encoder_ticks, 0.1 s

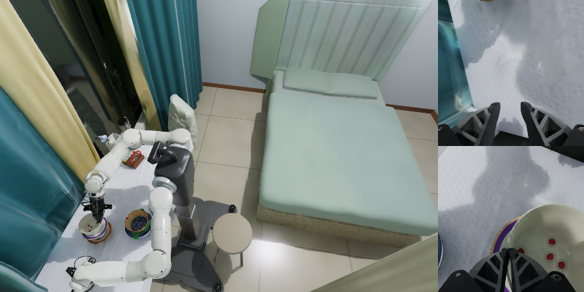R joints 8 -98 -17 -64 60 28 41, 393 266 198, -5 54 -84, 94 32 15, 3. L joints -16 19 17 -95 10 -24 -53, 363 553 193, 53 -6 -85, -83 18 -53, 23. Camera -374 658 1519, 10 -62 -78, -99 -16 0
2135,937,1853,1319,2734,2363,2511,3,1867,2266,2244,972,2164,1772,1447,23

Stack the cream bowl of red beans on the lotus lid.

2132,936,1849,1320,2733,2360,2511,0,1867,2266,2244,972,2164,1772,1447,24
